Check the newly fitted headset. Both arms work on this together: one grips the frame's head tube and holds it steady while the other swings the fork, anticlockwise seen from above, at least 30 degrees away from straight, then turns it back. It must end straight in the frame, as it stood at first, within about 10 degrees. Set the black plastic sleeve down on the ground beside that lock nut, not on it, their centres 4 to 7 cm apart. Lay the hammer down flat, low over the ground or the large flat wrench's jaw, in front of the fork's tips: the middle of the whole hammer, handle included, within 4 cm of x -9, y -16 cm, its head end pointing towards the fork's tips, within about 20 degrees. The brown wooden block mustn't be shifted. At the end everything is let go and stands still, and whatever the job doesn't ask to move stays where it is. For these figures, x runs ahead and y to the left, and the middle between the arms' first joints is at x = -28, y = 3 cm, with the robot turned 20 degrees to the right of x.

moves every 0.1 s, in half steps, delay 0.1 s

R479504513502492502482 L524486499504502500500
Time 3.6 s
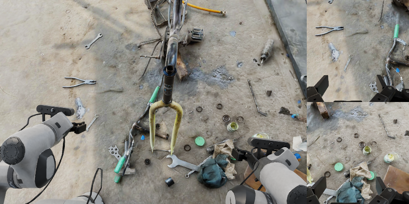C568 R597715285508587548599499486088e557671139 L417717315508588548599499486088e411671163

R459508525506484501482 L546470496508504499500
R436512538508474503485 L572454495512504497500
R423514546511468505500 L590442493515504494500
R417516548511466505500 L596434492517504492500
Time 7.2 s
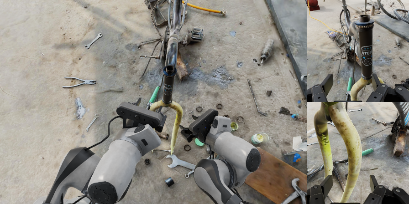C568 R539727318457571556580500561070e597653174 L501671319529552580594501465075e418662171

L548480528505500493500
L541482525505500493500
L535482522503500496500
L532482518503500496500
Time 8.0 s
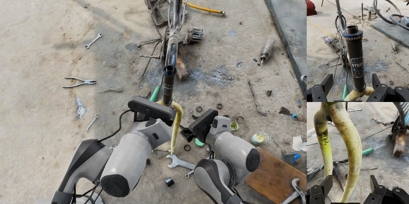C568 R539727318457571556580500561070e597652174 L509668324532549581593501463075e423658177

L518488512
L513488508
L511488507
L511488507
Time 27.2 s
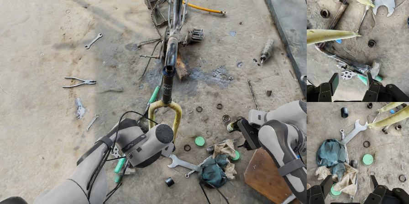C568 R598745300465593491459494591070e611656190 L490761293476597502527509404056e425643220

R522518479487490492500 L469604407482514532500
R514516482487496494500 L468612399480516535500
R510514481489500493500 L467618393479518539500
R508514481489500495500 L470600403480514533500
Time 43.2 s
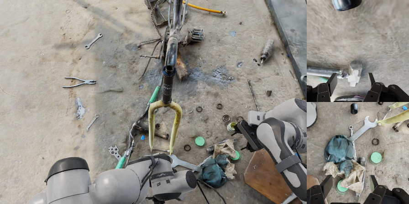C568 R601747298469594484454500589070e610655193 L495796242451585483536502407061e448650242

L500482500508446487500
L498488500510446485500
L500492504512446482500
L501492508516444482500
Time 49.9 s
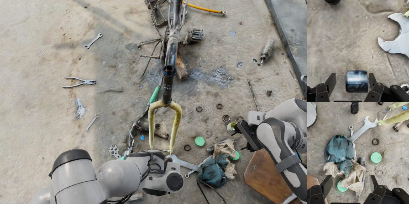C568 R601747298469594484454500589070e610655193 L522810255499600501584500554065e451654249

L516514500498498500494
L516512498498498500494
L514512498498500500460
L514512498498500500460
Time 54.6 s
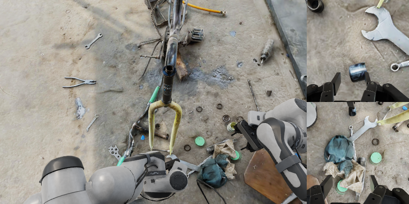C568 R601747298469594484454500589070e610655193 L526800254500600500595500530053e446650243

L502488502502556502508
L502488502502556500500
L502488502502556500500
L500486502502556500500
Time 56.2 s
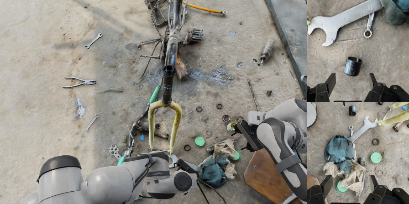C568 R601747298469594484454500589070e610655193 L529795253501600499572499431066e443649244

L498488504502540502500
L497492504502524502500
L497494504502514502500
L497494504502508502500
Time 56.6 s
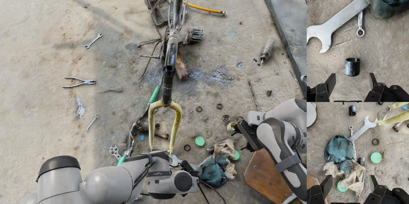C568 R601747298469594484454500589070e610655193 L530794253501600499559499419066e443649243

L496494502502506502500
L497494504
L497496504
L497496504
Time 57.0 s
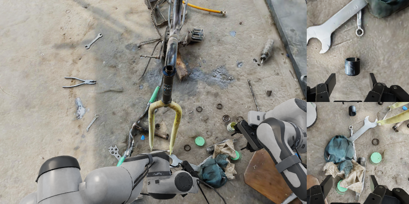C568 R601747298469594484454500589070e610655193 L530794253500600499557499418066e443649243

L498498502
hold
hold
hold
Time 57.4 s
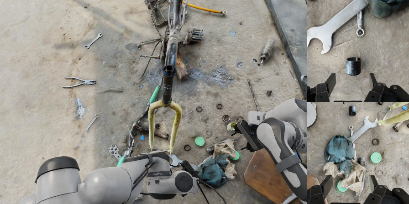C568 R601747298469594484454500589070e610655193 L530793254500600500557500418066e443649243

hold
L498526502502502500500
L496550502502506500500
L496572500
L501590490
L506594483492496497500
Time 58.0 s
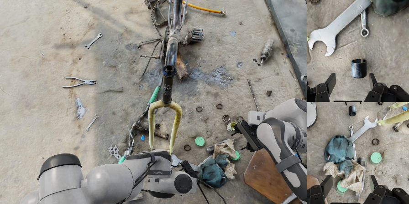C568 R601747298469594484454500589070e610655193 L528797256499600504553504415066e444650246

L510592481492496497500
L512578482492494497500
L516564484494494497500
L518548486494494497500
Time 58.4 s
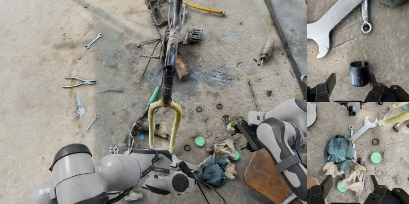C568 R601747298469594484454500589070e610655193 L527808256499600502553503415066e450655253

L513538492496494497500
L513528492496496497500
L513522492498496496500
L513518490498496496493
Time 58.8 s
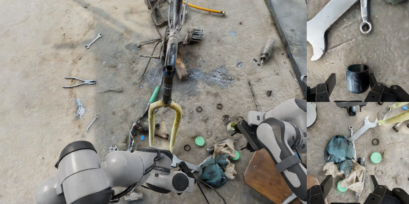C568 R601747298469594484454500589070e610655193 L527811256498600502553502415066e452657256

L513516488498496496493
L513514488498496496460
L511514489496496497460
L509514489496496497460
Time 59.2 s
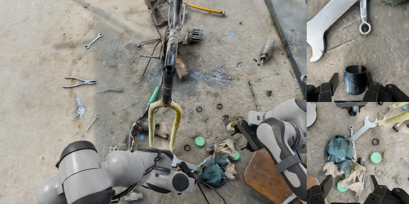C568 R601747298469594484454500589070e610655193 L528812255499600502553502415050e453658256

L507512493498496498460
L505508493498498498460
L505506493498498498460
L505490493498498498460
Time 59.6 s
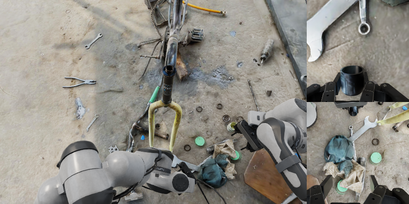C568 R601747298469594484454500589070e610655193 L528812255499600502554502416043e453658256

L505474493
L505450493
L503428496
L494434501
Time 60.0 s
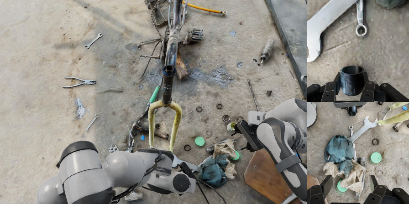C568 R601747298469594484454500589070e610655193 L530810254501600500555500417043e453657255

L483450508
L474470505
L470486500
L469492498499502506490
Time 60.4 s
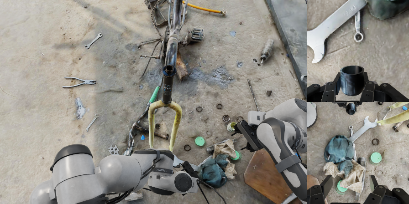C568 R601747298469594484454500589070e610655193 L532804255502600501556500417043e449654252

L471492497498502504490
L478490501
L484490502
L492492503
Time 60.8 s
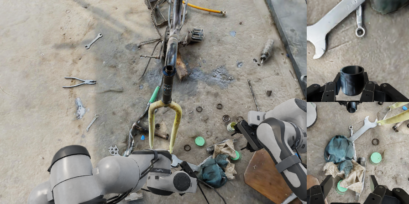C568 R601747298469594484454500589070e610655193 L529803254501600500555499416043e448654252

L498496500
hold
hold
L504504500
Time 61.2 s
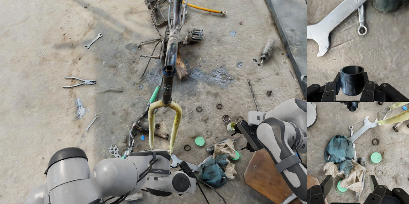C568 R601747298469594484454500589070e610655193 L528802254500600501555501416043e447652250

L504504500
L504504500
L504504500
L504504500
L504504500
L504504500
L504504500
L504502500
L504502500
L504500502
L506500501
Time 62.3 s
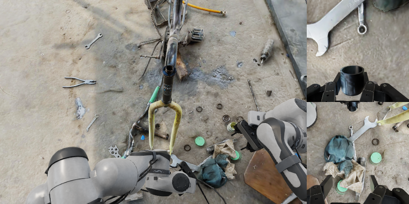C568 R601747298469594484454500589070e610655193 L528803254500600500555500416043e447653250

L506498501
L504500500
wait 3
L495498507500492500490
L488494514500482500490
L475492523500468500490
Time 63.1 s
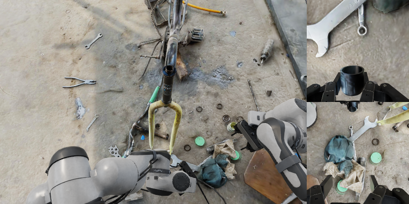C568 R601747298469594484454500589070e610655193 L528803255500600500556500417043e447653251

L465488530500456500490
L454484536502448500490
L444482537504446500490
L424482539506444501490
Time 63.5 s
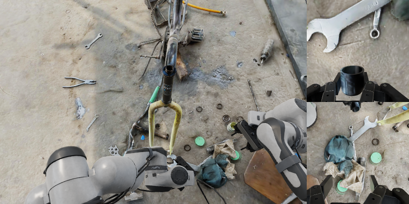C568 R601747298469594484454500589070e610655193 L526803258500600497571498429043e446652250

L408482541506444501490
L419484532508458499490
L411488529508464499490
L402490524508466499490
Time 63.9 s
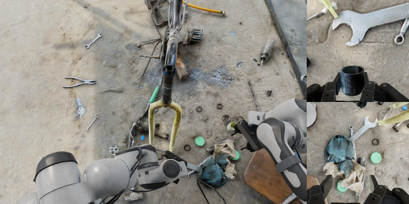C568 R601747298469594484454500589070e610655193 L517802263500600496585499448043e442649246

L392492521508464499490
L384498522508462501490
L384502522508464501490
L392506521510468501490
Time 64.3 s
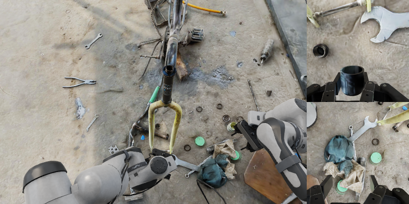C568 R601747298469594484454500589070e610655193 L505802266500600496594498465043e438647240

L420502518510478501490
L439514515508484501490
L457522511506486501490
L467530508506486501490
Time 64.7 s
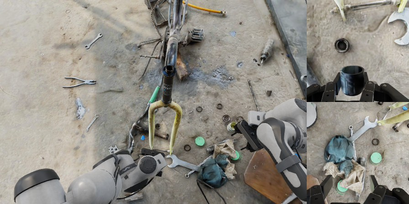C568 R601747298469594484454500589070e610655193 L496804267500600498597499476043e436645236

L472534503504486500490
L480532498502488500490
L483530496500492498490
L489526495
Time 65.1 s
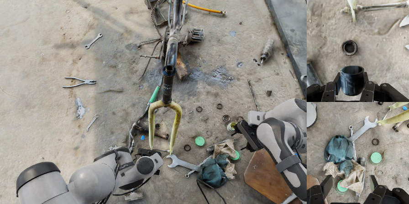C568 R601747298469594484454500589070e610655193 L493807269499600500598501481043e436646241

L493524493
L495520493
L499518490
L501516492
